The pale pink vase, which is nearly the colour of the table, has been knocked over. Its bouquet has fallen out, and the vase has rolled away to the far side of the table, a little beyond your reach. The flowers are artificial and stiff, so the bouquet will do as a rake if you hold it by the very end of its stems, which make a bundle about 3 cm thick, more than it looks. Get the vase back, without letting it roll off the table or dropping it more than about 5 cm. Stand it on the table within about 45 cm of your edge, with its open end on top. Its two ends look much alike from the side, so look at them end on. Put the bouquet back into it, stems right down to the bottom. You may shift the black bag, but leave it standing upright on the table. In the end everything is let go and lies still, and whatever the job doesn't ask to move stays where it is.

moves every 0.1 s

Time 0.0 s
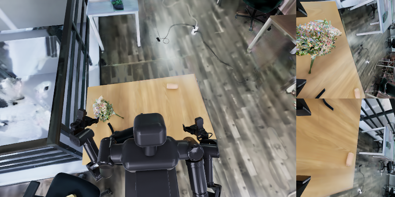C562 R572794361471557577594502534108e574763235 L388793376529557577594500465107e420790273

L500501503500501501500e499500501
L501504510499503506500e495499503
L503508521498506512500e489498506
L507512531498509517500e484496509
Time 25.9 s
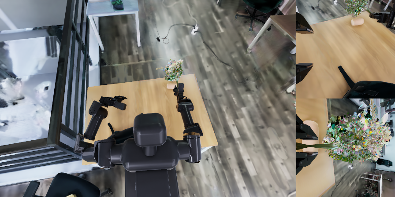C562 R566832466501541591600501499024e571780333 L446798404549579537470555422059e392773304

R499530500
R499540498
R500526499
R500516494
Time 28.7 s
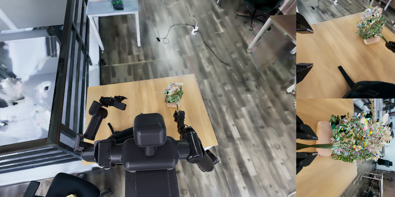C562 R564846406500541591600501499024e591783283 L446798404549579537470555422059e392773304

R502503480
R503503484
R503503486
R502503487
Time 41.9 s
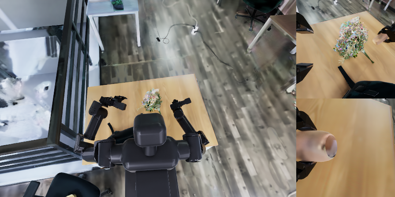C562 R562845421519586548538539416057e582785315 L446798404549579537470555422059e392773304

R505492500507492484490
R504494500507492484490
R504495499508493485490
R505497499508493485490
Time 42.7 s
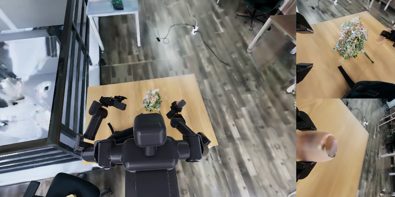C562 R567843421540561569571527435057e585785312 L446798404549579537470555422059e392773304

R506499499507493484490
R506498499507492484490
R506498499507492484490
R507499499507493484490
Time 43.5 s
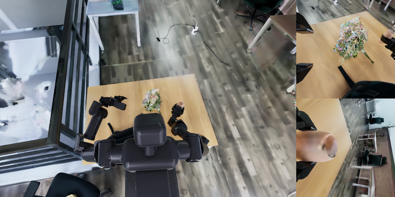C562 R571845419545533583587504452057e584785311 L446798404549579537470555422059e392773304

R500503502502498496490
R500501503503498497490
R501501503503498497490
R500502502502499497490
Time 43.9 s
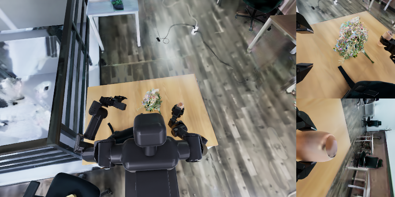C562 R571848419544529585589501454057e582786311 L446798404549579537470555422059e392773304

R500501503502499497490
R499498503
R500497503
R500496503
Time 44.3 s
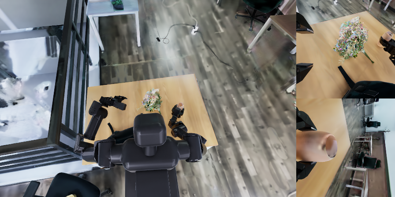C562 R571849419544528586589499455057e580787312 L446798404549579537470555422059e392773304

R499496503
R499495503
R499495503
R499496502
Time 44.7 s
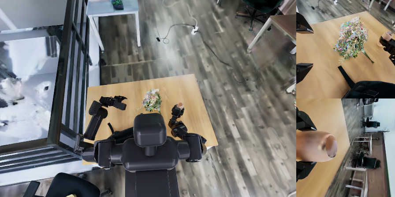C562 R571848420544527586589499455057e580787312 L446798404549579537470555422059e392773304

R499498501
hold
hold
hold
R501502500
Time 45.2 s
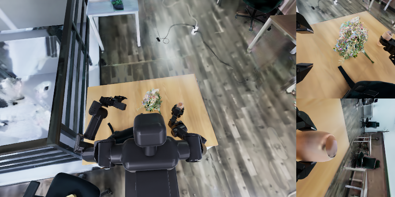C562 R571848420544527586589500455057e580787312 L446798404549579537470555422059e392773304

R501504500
R500506500
R500506500
R500506501
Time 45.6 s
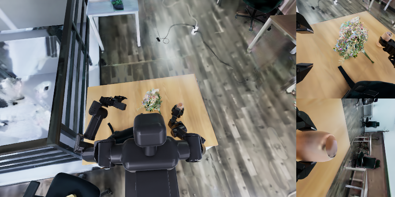C562 R571850420544527586589500455057e578787312 L446798404549579537470555422059e392773304

R500506501
R500505500
R500505500
R500506500
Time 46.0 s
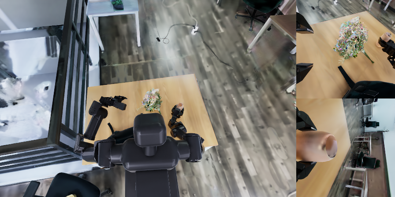C562 R571851420544526586589500455057e576788313 L446798404549579537470555422059e392773304

R500507500
R500509499
R500500500500500500490
R500500500
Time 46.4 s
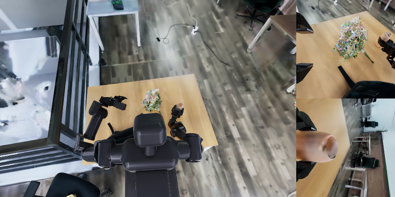C562 R571852421544525586589500454057e575788314 L446798404549579537470555422059e392773304

hold
R500503499
R500502499
hold
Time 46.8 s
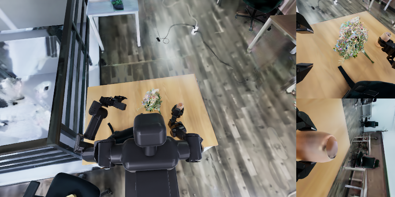C562 R572852421544526586589500454057e575788314 L446798404549579537470555422059e392773304

hold
hold
R499501499500500500540
R499501499500500500540
R500501499500500500535
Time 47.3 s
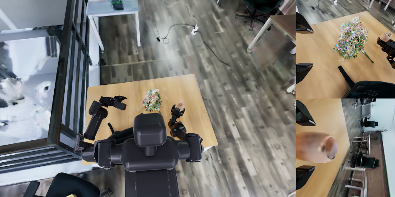C562 R571852421544525586589501454086e575788314 L446798404549579537470555422059e392773304

R500502499500500500515
hold
hold
hold
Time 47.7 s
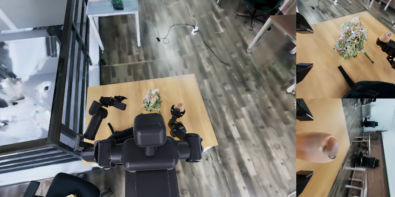C562 R571852421544525586589501454095e575788313 L446798404549579537470555422059e392773304

hold
R495493490500498498500
R490485480500496497500
R488484474499495497500
R488485474499494496500
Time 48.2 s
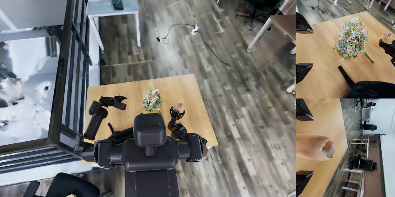C562 R568846414541524588591497459095e583786309 L446798404549579537470555422059e392773304

R489487483500490493500
R491489491500487491500
R493490496500486489500
R493490497500485488500
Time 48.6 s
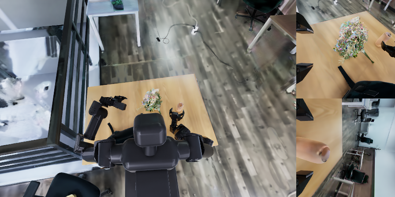C562 R564841411527519594596484476095e593782307 L446798404549579537470555422059e392773304

R494491498500485488500
R494489500500485488500
R493489500500485488500
R493489500500485488500
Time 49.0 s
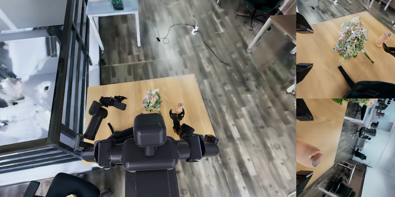C562 R561837411509517598594467497095e601776308 L446798404549579537470555422059e392773304

R493489500500485488500
R494489500500485488500
R494489500501485489500
R494489499501486489500
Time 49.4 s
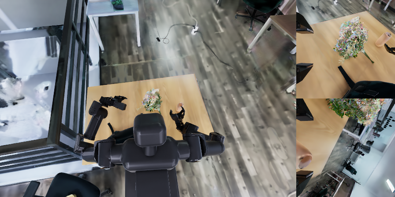C562 R558834410490517598586452517095e608769309 L446798404549579537470555422059e392773304

R494489499500486488500
R493488500500485488500
R494488500501485488500
R494489500501485488500
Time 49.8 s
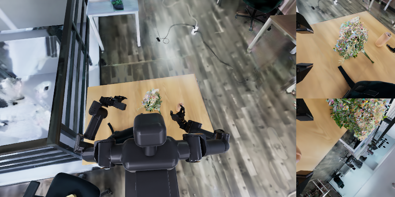C562 R555830410473521594571438534095e614761311 L446798404549579537470555422059e392773304

R494489500500485488500
R494488500500486488500
R494487500501486489500
R494488500501485489500
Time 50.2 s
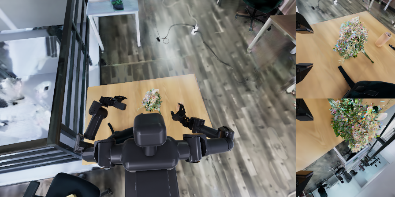C562 R552826409457527586550428548095e618754312 L446798404549579537470555422059e392773304

R495489500501485488500
R494488501501486488500
R497491501501492494500
R500495502
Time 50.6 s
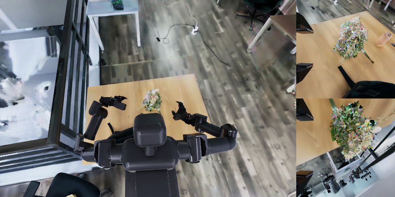C562 R550823409448533579533423554095e620749313 L446798404549579537470555422059e392773304

hold
hold
hold
hold
R497499500500499499500e500500501
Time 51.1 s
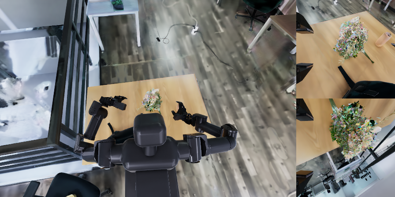C562 R551823409448533579533423554095e620749314 L446798404549579537470555422059e392773304

R489497500502496499500e498502503
R477494501505491499500e494506507
R465494500506486498500e491510512
R458494499508482496500e488511516
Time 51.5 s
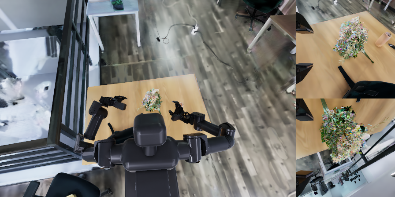C562 R540821409437529572522418553095e618752317 L446798404549579537470555422059e392773304

R451494496510478495500e484512519
R447497492511475493500e481512523
R445501488512473490500e478511526
R447507485513471488500e476509529
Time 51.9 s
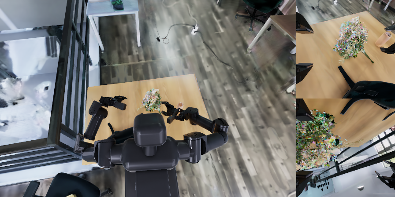C562 R518821404417529548492409542095e610756327 L446798404549579537470555422059e392773304

R452513482513470485500e473506532
R461521483514469481500e471502533
R471526486515469478500e470499533
R484530492515471475500e469495533
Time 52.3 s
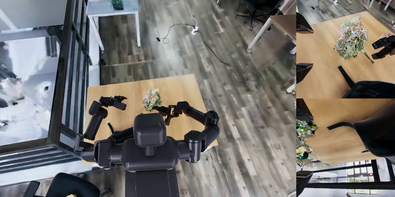C562 R504832397415549516452413512095e599757340 L446798404549579537470555422059e392773304

R496531499515473473500e469492531
R507529508515475472500e468489530
R516525517514478472500e469487528
R523519525514481473500e471486524
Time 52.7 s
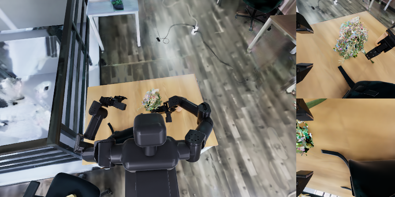C562 R508845399439579502423441475095e587753351 L446798404549579537470555422059e392773304

R526512530514484475500e474486520
R526505531512487478500e477486517
R523500528510490482500e481488513
R518498523508493486500e486490509
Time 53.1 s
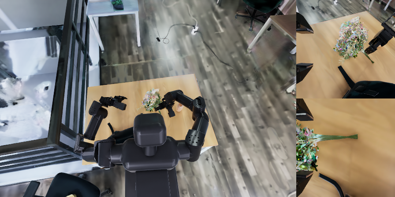C562 R519847410465593507416472454095e579749358 L446798404549579537470555422059e392773304

R511498514504497492500e491494506
R504499505501499497500e496498502
hold
hold
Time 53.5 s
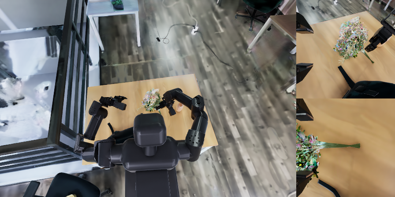C562 R521847413469595508416477451095e577747359 L446798404549579537470555422059e392773304

hold
hold
R497506502500500500476
R495512504500501500476
R493515503500501500466
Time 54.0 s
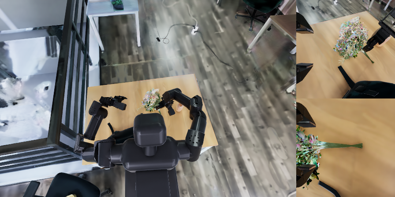C562 R520849414469595509415477452071e574749359 L446798404549579537470555422059e392773304

R495515502500500499479
R495514501500500500486
R495513501500500500495
R499508499
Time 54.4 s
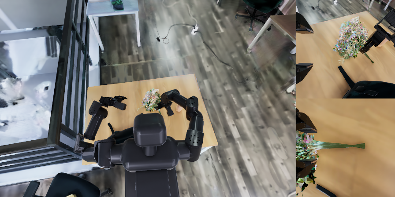C562 R518854415470595509415477452054e569751360 L446798404549579537470555422059e392773304

R498507499
R498508500
R497509499
R499505499
